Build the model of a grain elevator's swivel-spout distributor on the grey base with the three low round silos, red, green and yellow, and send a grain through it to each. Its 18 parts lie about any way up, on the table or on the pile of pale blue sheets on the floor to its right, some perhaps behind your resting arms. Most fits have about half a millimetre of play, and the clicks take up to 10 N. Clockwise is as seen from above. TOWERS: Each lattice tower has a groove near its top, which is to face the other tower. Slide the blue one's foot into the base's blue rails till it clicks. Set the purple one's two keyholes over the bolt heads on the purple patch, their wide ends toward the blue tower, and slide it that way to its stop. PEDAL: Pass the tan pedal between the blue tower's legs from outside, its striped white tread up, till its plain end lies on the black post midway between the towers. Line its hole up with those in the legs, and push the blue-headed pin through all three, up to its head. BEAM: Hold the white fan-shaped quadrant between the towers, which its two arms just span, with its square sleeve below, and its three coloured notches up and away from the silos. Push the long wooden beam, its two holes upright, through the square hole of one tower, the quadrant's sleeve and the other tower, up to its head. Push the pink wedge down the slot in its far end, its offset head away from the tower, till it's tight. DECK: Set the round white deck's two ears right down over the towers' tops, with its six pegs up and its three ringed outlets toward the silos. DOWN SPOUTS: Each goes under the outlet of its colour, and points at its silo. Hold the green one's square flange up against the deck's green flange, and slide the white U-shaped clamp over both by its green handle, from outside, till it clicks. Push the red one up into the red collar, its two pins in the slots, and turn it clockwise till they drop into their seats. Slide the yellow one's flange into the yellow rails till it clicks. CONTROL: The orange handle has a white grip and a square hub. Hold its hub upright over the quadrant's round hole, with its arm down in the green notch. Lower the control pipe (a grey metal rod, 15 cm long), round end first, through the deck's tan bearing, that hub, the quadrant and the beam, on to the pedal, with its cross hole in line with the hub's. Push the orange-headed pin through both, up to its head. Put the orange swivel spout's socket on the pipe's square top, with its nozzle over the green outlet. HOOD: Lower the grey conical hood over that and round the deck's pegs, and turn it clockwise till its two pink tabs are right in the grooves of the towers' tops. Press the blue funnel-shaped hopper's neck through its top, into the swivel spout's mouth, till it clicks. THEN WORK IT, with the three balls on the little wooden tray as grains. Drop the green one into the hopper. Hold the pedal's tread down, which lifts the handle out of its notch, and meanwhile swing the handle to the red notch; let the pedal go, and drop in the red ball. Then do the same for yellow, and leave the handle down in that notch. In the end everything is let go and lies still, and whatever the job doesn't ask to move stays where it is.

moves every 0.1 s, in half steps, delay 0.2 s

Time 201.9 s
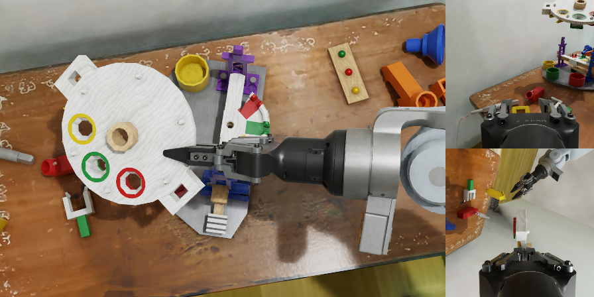C577 R479647283403521511477410463008e620605222 L401688263548533582586504449050e368603133

L485536487504500496500
L494534490506500494500e513552487
L493538488e525564473
L492528494504496496500
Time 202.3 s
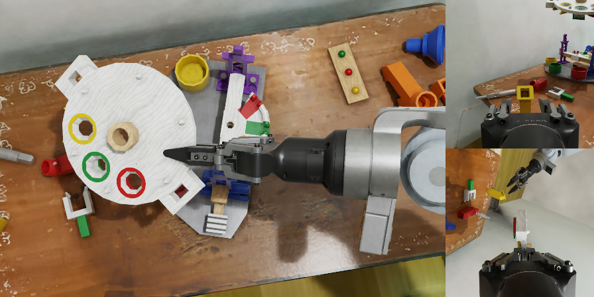C577 R479647283403521511477410463008e620605222 L397696259548529583586502449050e367607136

L496518498504498496500
L498516496e527546477
L496514496502498498500e533552468
L492506500506496498500
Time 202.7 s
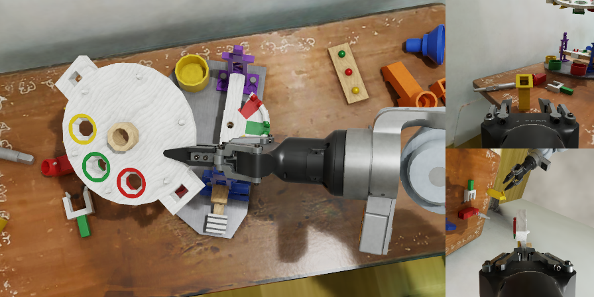C577 R479648283403521511477410463008e620605222 L396702257548526583586500450050e371616133

L496508500
L500512498e525536485
L500512496e531542478
L494502502
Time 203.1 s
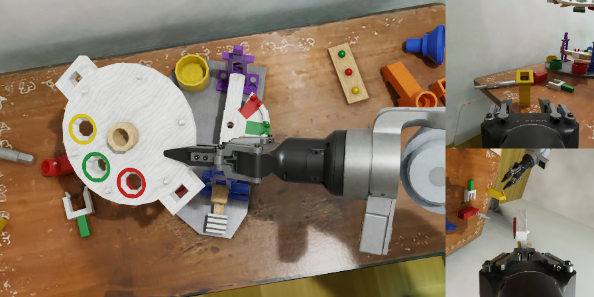C577 R479648283403521511477410463008e620605222 L396704257548525584587500451050e375623129

L494498504
Le506510498
hold
hold
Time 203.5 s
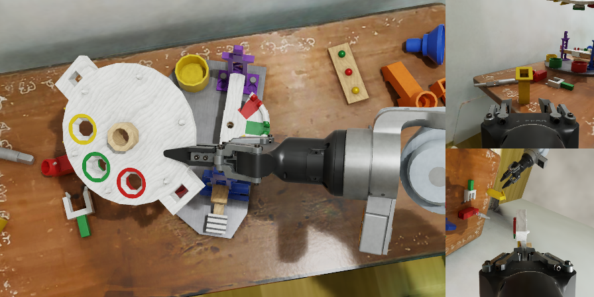C577 R479648283403521511477410463008e620605222 L396706256548524585587500451050e378628126

hold
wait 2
L513504525
L524508547
L530506551
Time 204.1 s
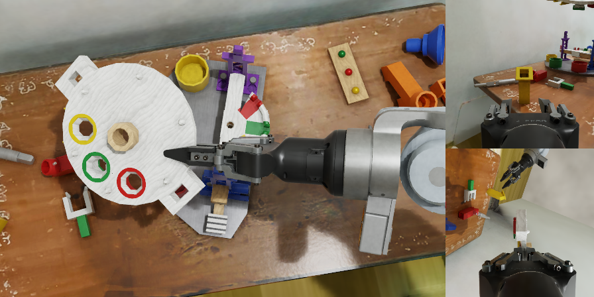C577 R479648283403521511477410463008e620605222 L396706257547524585587500451050e379629127

L526506541e507534520
L522506533e509532514
L517504527
L513506521
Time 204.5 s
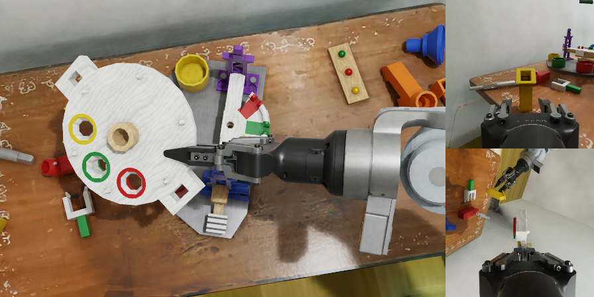C577 R479648283403521511477410463008e620605222 L400708266548524584587501451050e379635131

L511506516
L509506514
L507504512
L506504510
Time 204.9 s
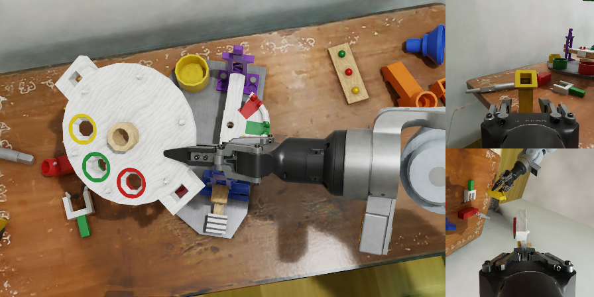C577 R479648283403521511477410463008e620605222 L403708270548524585587501451050e380638133

L506504510
L506504510
L504504508
L502504504500500500460
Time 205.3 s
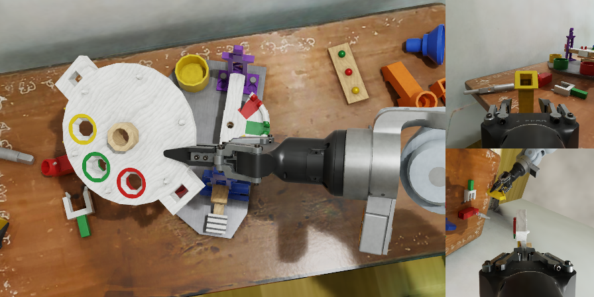C577 R479648283403521511477410463008e620605222 L404709272548524585587501451050e380639134

L500504500498500500460
L500502500498500500460
L502500500500500500476
L502500500500500500476
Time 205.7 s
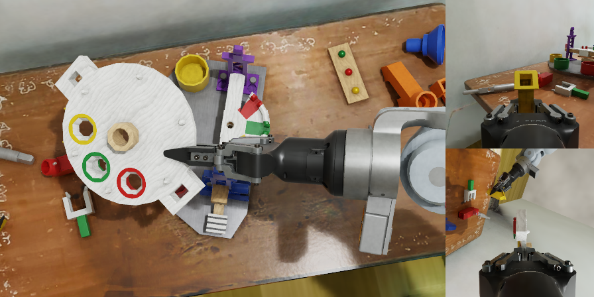C577 R479648283403521511477410463008e620605222 L404709273548524584587501451025e380640135

L500500500500500500476
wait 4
L500472500
L500444500
L515430513502510508490
L531434527503520518490
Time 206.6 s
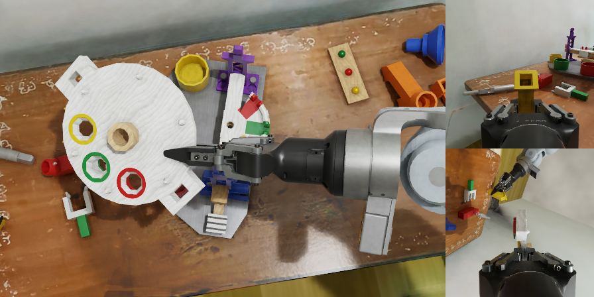C577 R479648283403521511477410463008e620605222 L404706273548525584587500451025e379638135

L527448527503518516490
L529450525503520518490
L533450524501524522490
L525456521503518516490
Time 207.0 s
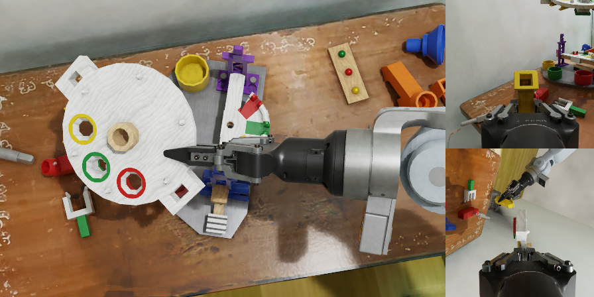C577 R479648283403521511477410463008e620605222 L408695277554529579581509442025e373630137

L525462517503518516490
L529464515501524520490
L533448524505530524490
L533452522503532526490
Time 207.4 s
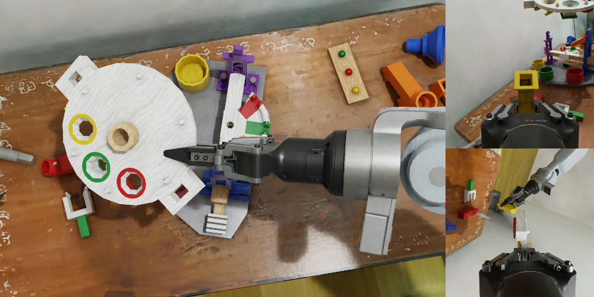C577 R479648283403521511477410463008e620605222 L414688280560536571570519431025e368623144

L531460523503532526490
L529460523503530524490
L529470521501530524490
L529474523501530524490e481394597
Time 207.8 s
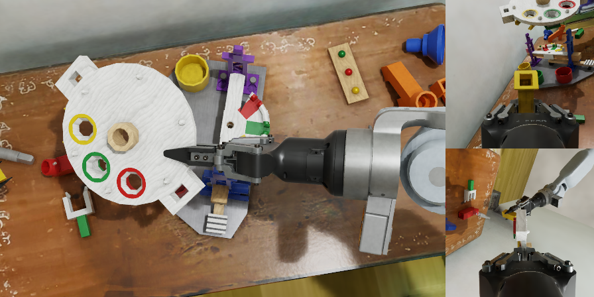C577 R479648283403521511477410463008e620605222 L420679285567546558548531418025e362612157

L529476527501532524490e491368615
L529482529499532524490
L524484533499530524490
L528486539501530522490
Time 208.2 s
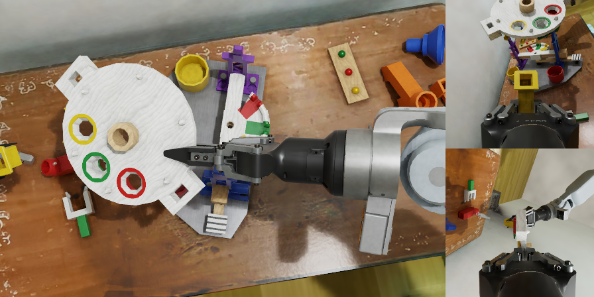C577 R479648283403521511477410463008e620605222 L427673290570557543523538411025e360592177

L528488541501528520490
L524490539499522516490
L518492533499518512490
L511494523500512508490e518494539
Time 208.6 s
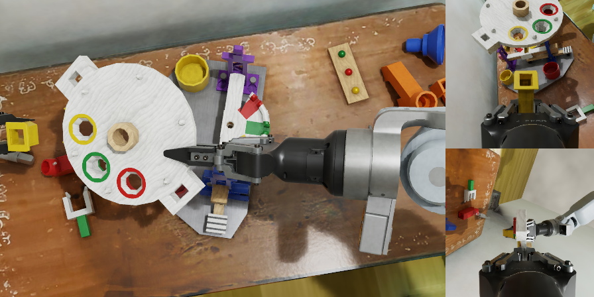C577 R479648283403521511477410463008e620605222 L433670297568567528499540408025e365575197

L513496511500506504490e505504514
L518496501
L518496499
L518496497
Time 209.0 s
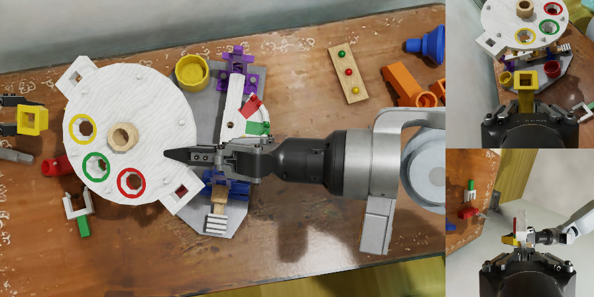C577 R479648283403521511477410463008e620605222 L435669301567571523490539409025e369572205

L514496499
L516496499
L514496499500502502490
L516494499
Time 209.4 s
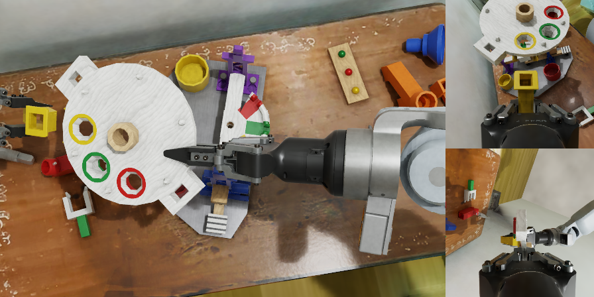C577 R479648283403521511477410463008e620605222 L438669300567571523490539408025e369572205

L510494500e498506498
L506498500e496508496
hold
hold
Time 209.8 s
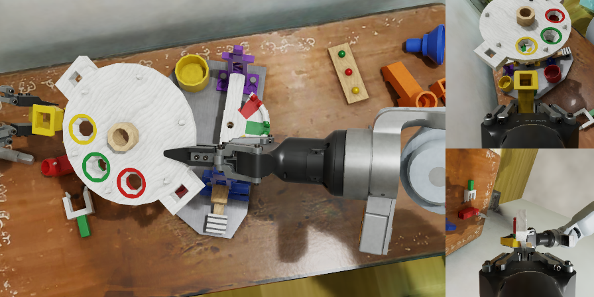C577 R479648283403521511477410463008e620605222 L440668301566572523489539409025e369572206

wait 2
L506500498502500500490
L514502495502498500490
L512500495
L508498496
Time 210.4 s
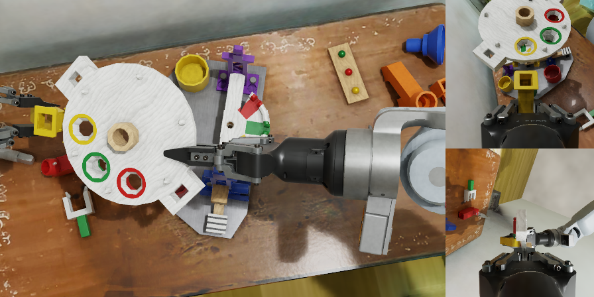C577 R479648283403521511477410463008e620605222 L441668300566572523489540409025e369572205

L504498500
L504498500
L504498500
L506498502
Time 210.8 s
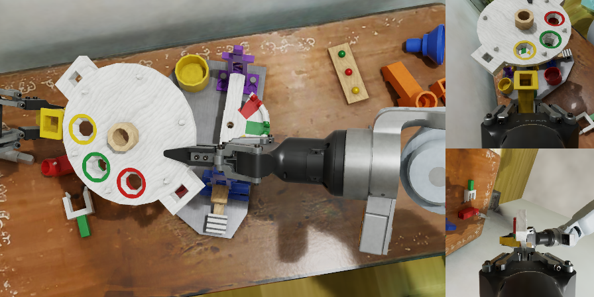C577 R479648283403521511477410463008e620605222 L443668300566571524490540409025e369572205

L506500502
L506500500
L506500500
L506498500
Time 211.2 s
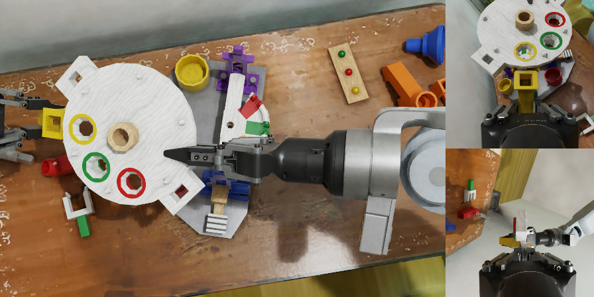C577 R479648283403521511477410463008e620605222 L443668300566571524490540409025e369572205

L508498500
L508498500
L508496500
L508496500
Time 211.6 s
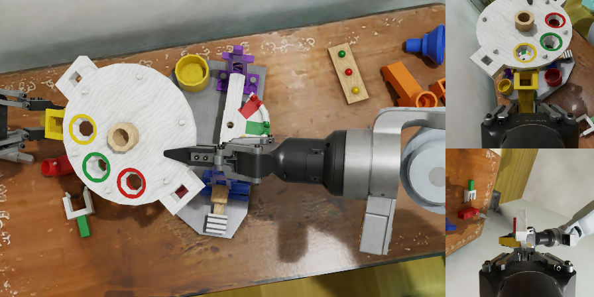C577 R479648283403521511477410463008e620605222 L444668299566571524490540409025e369572205

L508496500
L506498500
L504498500
L504498500
